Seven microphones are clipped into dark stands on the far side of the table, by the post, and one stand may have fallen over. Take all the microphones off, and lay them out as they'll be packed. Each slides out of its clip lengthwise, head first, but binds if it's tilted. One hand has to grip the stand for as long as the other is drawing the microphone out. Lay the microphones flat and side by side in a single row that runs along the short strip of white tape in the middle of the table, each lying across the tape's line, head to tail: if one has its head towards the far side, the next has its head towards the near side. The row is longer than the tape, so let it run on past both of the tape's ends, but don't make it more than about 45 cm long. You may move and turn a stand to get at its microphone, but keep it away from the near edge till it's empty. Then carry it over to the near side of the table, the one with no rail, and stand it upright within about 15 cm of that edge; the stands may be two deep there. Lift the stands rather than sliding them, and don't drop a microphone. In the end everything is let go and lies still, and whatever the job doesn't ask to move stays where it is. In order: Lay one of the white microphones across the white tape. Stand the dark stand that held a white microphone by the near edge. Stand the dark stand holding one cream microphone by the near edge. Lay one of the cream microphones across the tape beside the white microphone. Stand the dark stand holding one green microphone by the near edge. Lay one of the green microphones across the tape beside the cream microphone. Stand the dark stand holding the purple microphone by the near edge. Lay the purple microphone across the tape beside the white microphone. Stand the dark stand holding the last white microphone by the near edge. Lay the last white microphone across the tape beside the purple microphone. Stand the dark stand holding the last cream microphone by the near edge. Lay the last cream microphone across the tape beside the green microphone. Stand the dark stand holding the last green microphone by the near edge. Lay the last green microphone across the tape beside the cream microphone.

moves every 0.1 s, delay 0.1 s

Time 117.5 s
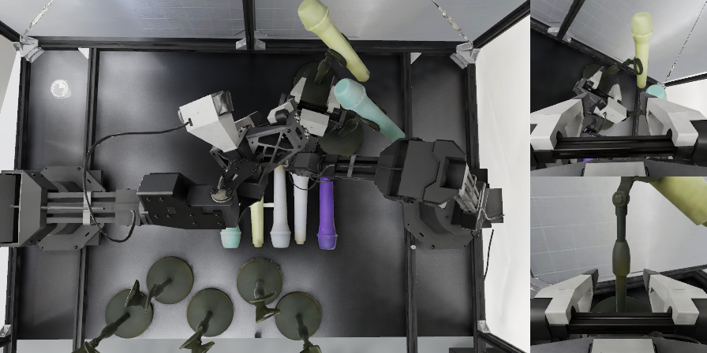C586 R531700322527503596596498473053 L507649288531559575581442512065

R502499512
R501499508
R500499505
R500498503500499501460
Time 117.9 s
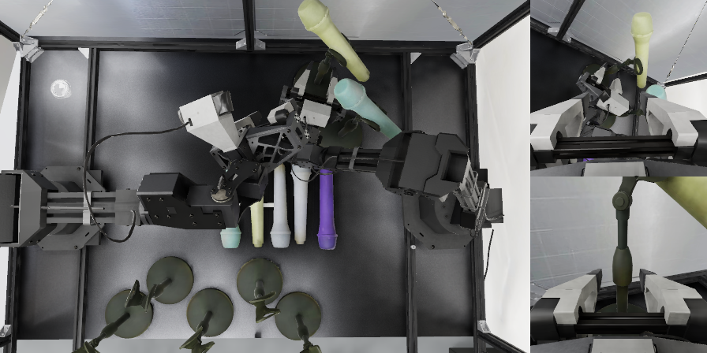C586 R532700326527503596596498473048 L507649288531559575581442512065

R499498501500499501460
R499498500500500500467
R499499499500499500476
R500499500499500500476
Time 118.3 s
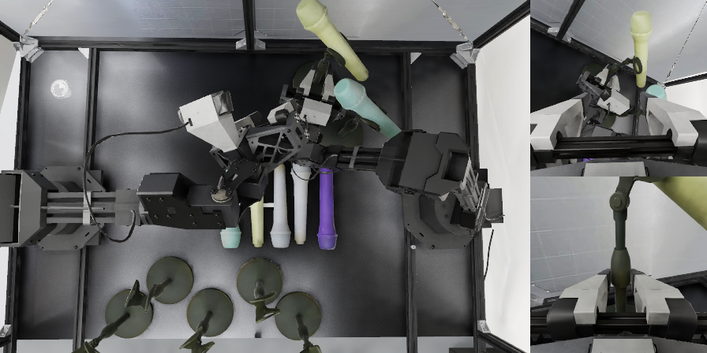C586 R532700327527503596596498473024 L507649288531559575581442512065

R500499500500500500476
R501489498 L500497502499498499500
R504481497499500500490 L501495505499496498500
R494471493500500501490 L502495506498496498500
R484465491502500503490 L503497508498495498500
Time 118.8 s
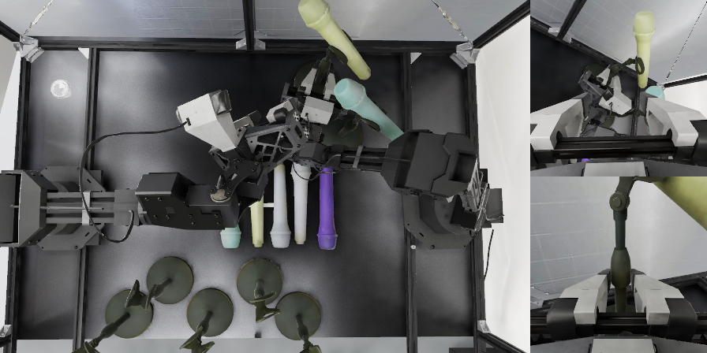C586 R533697327527504596596498473024 L507647288531559575580441514065

R477466489503499504490 L503502509498495499500
R470475483502497503490 L504504510498494499500
R466484479501497500490 L505504511497493498500
R465492475501496499490 L507508512496493498500
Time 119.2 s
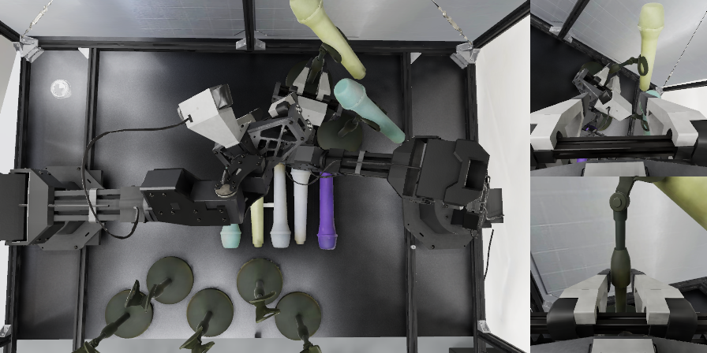C586 R526688323527504596596499473024 L508647290528560575578440519065

R466499472502494499490 L508511514496492498500
R476508468501492498490 L508514514496492498500
R485512465500491496490 L507515513496493498500
R492510475501493496490 L505510509497495498500
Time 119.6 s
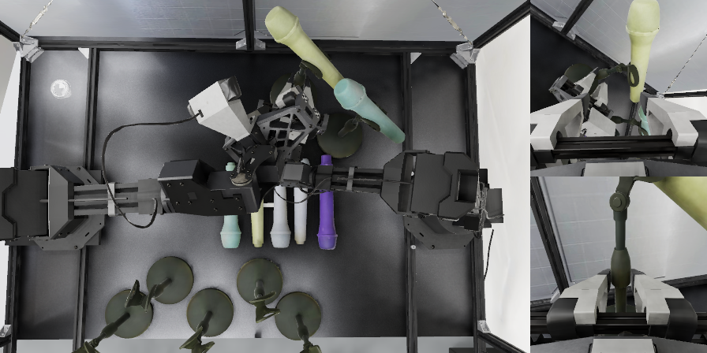C586 R517688314520504598598499480024 L510650293524563574575440527065

R496513480501494497490 L505509508498495498500
R500517484501495498490 L505510509498495498500
R499518484501495498490 L506510507498495498500
R498515485501496498490 L504508508498496498500
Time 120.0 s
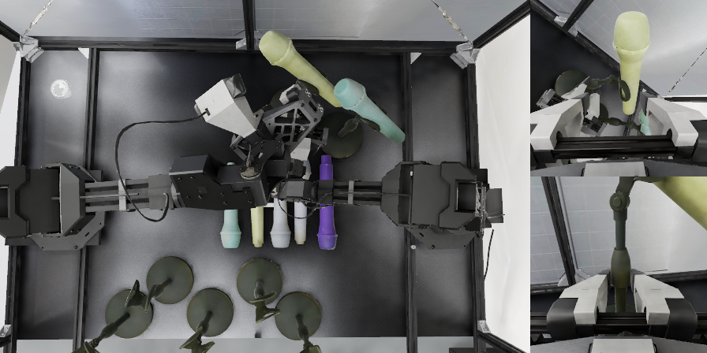C586 R516691307514504599599498486024 L512653294522564573573439532065

R497514490501497498490 L502508507498496498500
R497515495 L502507506499497498500
R498514498 L502507507499497499500
R497514499501499499490 L502509507499497500500
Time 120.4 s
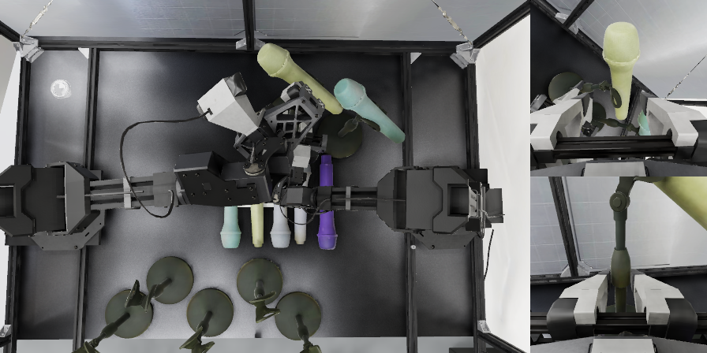C586 R516695304511504599599497489024 L513654295521565573571438535065

R496512499 L502509507499497499500
R497511500502499500490 L501507506499496499500
R496510499 L501507506499497499500
R496506499 L501505506
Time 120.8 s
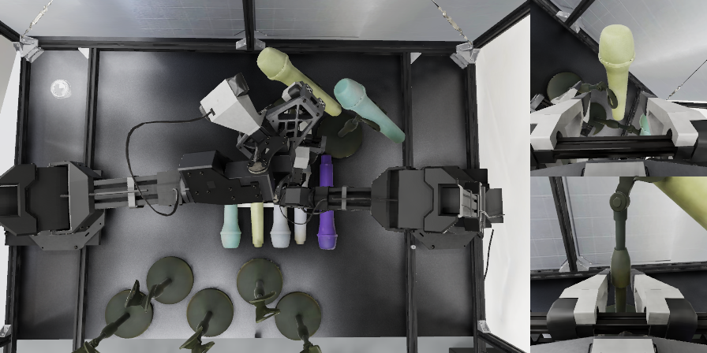C586 R516699304511504599599497489024 L513656296520566573570438536065

R496503499 L501504505
R497503499 L500504504
R497503499 L500504505
R498503499 L500504504
R498503499 L500504504
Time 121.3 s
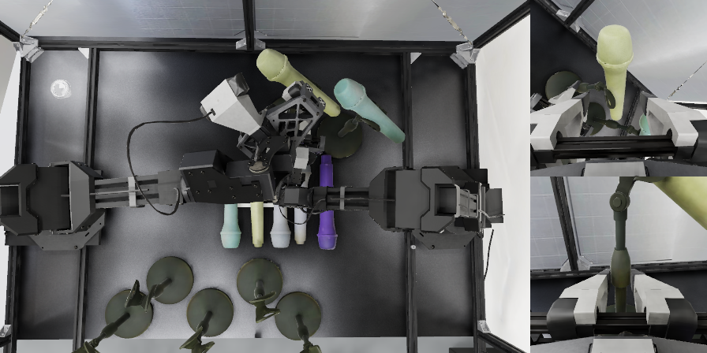C586 R515699304510504599599498490024 L513657296520566573569438537065

R498503499 L500504504
R499503499 L500502502
R500502499
R500502500
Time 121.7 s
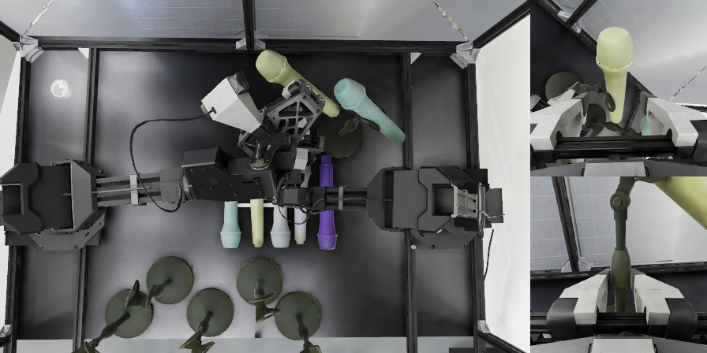C586 R515700304510502599599498490024 L513658297519566573569438538065

R500502499
R500502499
R499502499
R500502500
R500502500
R500503500 L501511510
R500504499499500501490 L503521519499501500500
R499504499 L503525524
R500503500 L503523524
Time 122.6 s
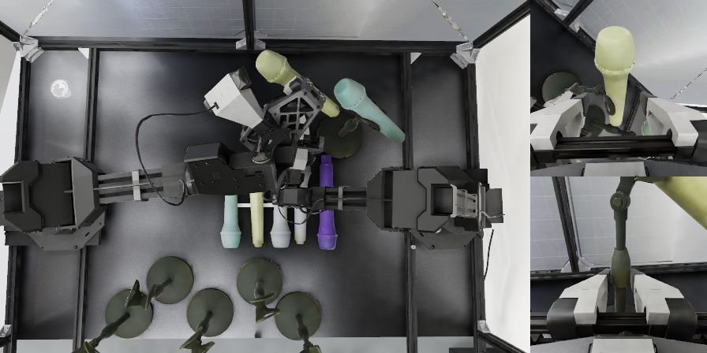C586 R515700304510502599599497490024 L514661301520566572568438538065

R500502500 L504516517
R500503500 L504511511500501500500
R500503499 L504506506500501500491
R499502499 L503503505500501499491
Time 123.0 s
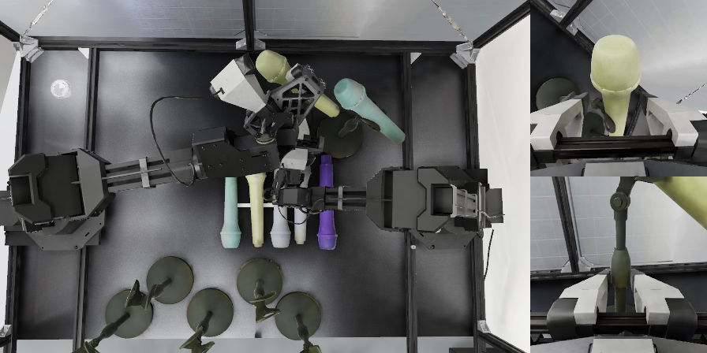C586 R515700304510502599599498490024 L516666307520566572568438538063

R500503499 L501502502500501500460
R500503499 L501500501500501500460
R500503500 L500500500500501501460
R499502499 L500501500500500501467
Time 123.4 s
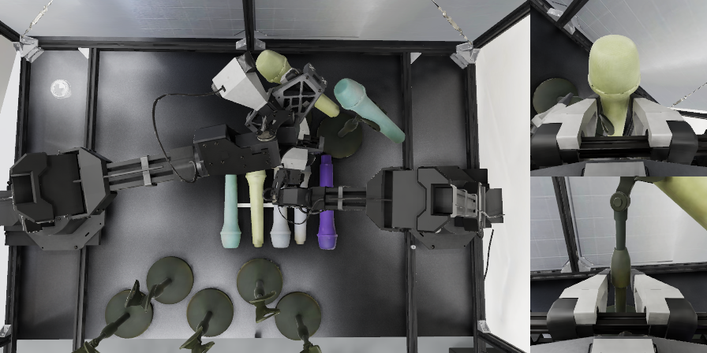C586 R515700304510502599599498490024 L516667308521566572568437538034

R499502499 L499500500500500500467
R500503499 L500500500500500500467
R499502500 L493498502500500501490
R500503500 L487496503500500502490
R500503500 L480490506
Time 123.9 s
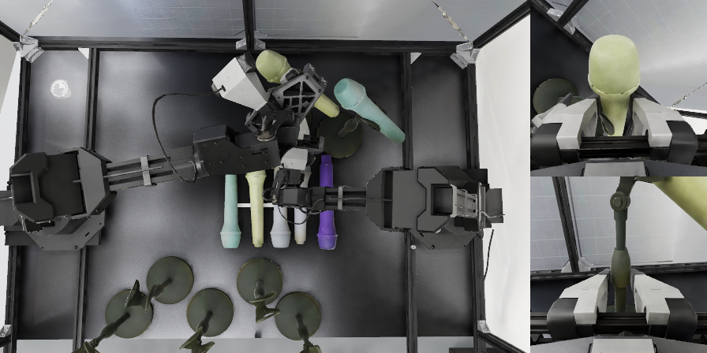C586 R515700304510502599599498490024 L516667307521566572568437537034

R501503500 L474484510499499502490
R504503501 L467475516
R507503503499503500490 L460468523
R510504505499504500490 L457465528502496500490
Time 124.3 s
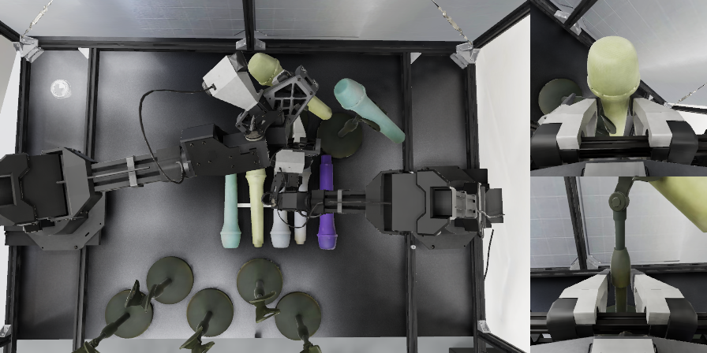C586 R512699302506502600600498494024 L511664307522568570571440537034

R508503505499503500490 L460469525501496500490
R508503505499503500490 L464472518
R507503504 L463472516
R507503504 L472478511
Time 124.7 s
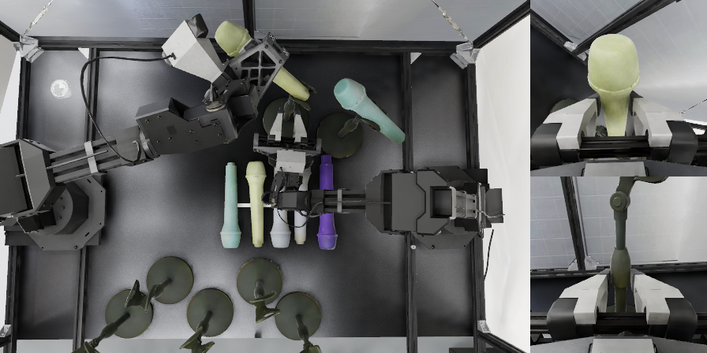C586 R513699302508502600600498492024 L498654315518568571570440539034

R508493504 L474482508499499500490
R510481504499502499490 L475484505
R506468496500498499490 L474488500496502502490
R498458488500494500490 L474493495494504503490
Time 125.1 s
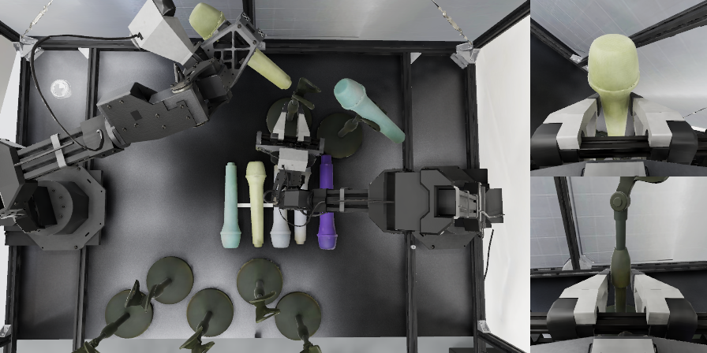C586 R516699303510504599599496490024 L489648318518569570571441540034

R492457485501492501490 L479498493494504503490
R489458475502488502490 L482503489493505503490
R490457469503486502490 L483507485491507504490
R491462472503487501490 L486507486492506504490
